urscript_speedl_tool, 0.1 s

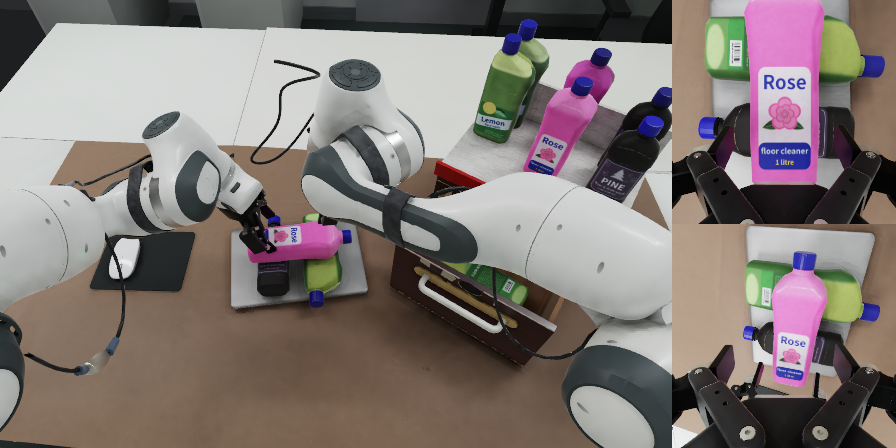R -41 698 580, -18 97 17, 18 20 -96, 88. L -143 793 572, 39 92 5, 11 1 -99, 88. Camera 924, -1 80 60, 100 1 0

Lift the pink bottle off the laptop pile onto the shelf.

speedl(in_tool([-0.071, 0.015, 0.102, -0.27, -0.37, 0.20]), a=5) # right
rq_move(0) # right
speedl(in_tool([0.000, 0.000, 0.000, 0.00, 0.00, 0.00]), a=5) # left
rq_move(0) # left
